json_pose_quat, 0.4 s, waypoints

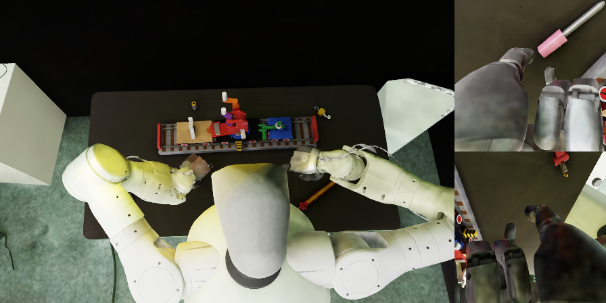R 295 -185 174, 1 2 -100, -64 -77 -3, 26, tips -32 -79 199, -27 -109 198, -15 -76 99, 4 -80 92, 22 -87 79. L 342 145 38, 5 8 -100, 86 -51 0, 28, tips -34 86 194, -32 121 194, -12 79 97, 5 80 91, 24 86 80. Camera 3 52 1301, 32 -1 -95, -7 -100 -1
{"right": {"position": [0.295, -0.185, 0.174], "rotation": [0.013, -0.941, 0.337, -0.002], "gripper": 0.026, "thumb": [-0.032, -0.079, 0.199], "index": [-0.027, -0.109, 0.198], "middle": [-0.015, -0.076, 0.099], "ring": [0.004, -0.080, 0.092], "little": [0.022, -0.087, 0.079]}, "left": {"position": [0.342, 0.145, 0.038], "rotation": [0.021, -0.869, -0.492, -0.038], "gripper": 0.028, "thumb": [-0.034, 0.086, 0.194], "index": [-0.032, 0.121, 0.194], "middle": [-0.012, 0.079, 0.097], "ring": [0.005, 0.080, 0.091], "little": [0.024, 0.086, 0.080]}}

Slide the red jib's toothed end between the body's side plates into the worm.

{"right": {"position": [0.284, -0.219, 0.149], "rotation": [0.026, -0.931, 0.363, 0.030], "gripper": 0.029, "thumb": [-0.031, -0.079, 0.199], "middle": [-0.015, -0.076, 0.100]}, "left": {"position": [0.341, 0.147, 0.036], "rotation": [0.024, -0.869, -0.492, -0.041], "gripper": 0.030, "index": [-0.032, 0.120, 0.193]}}
